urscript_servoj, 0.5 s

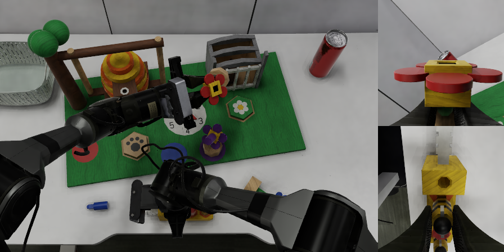R joints 64 114 -75 -3 57 -28, 171 20 69, 2 -2 -100, 100 5 2, 18. L joints -28 109 -63 53 -46 7, 388 -52 237, 43 -89 -16, -72 -23 -66, 15. Camera -1 -8 889, 41 1 -91, 2 -100 0
servoj([1.1087, 1.9983, -1.3049, -0.0523, 0.9865, -0.4941]) # right
rq_move(210) # right
servoj([-0.4945, 1.9020, -1.1063, 0.9267, -0.7954, 0.1186]) # left
rq_move(218) # left

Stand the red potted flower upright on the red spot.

servoj([1.1097, 2.0124, -1.2914, -0.0542, 0.9598, -0.4823]) # right
rq_move(255) # right
rq_move(255) # left
